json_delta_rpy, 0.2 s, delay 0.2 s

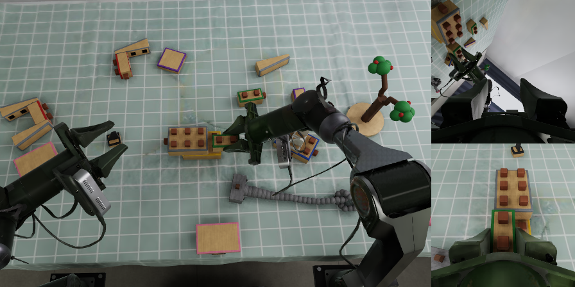R 326 -54 76, 0 72 -69, 100 0 1, 31. L 272 168 239, 64 -75 -18, 57 30 77, 46. Camera 3 -12 856, 38 -1 -93, -3 -100 0

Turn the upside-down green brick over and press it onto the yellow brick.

{"right": {"position": {"x": 0.4, "y": -0.1, "z": 0.1}, "grip": 0.00}}
